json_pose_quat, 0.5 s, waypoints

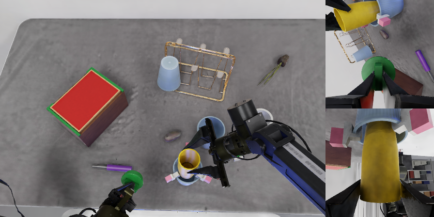R 186 -52 187, -17 83 -53, -98 -18 2, 55. L 111 92 215, 75 -31 -58, -38 51 -77, 11. Camera 1 -6 864, 44 3 -90, 2 -100 -3
{"right": {"position": [0.186, -0.052, 0.187], "rotation": [0.302, -0.671, 0.563, 0.377], "gripper": 0.055}, "left": {"position": [0.111, 0.092, 0.215], "rotation": [0.316, -0.365, 0.810, -0.334], "gripper": 0.011}}

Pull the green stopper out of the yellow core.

{"right": {"position": [0.186, -0.052, 0.174], "rotation": [0.300, -0.670, 0.566, 0.376], "gripper": 0.014}, "left": {"rotation": [0.315, -0.364, 0.810, -0.334], "gripper": 0.000}}
